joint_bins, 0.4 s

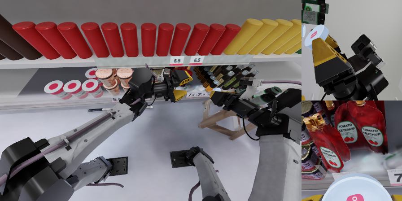R joints -47 56 58 -43 -50 -18, 265 -326 262, 89 18 -41, 8 -96 -26, 46. L joints -40 93 64 35 47 -103, 277 -159 310, 5 -100 7, 13 8 99, 69. Camera 77 11 572, 48 -8 -87, -9 -100 4

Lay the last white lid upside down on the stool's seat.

121 173 180 76 171 115 91 136 119 118 130 136 127 189
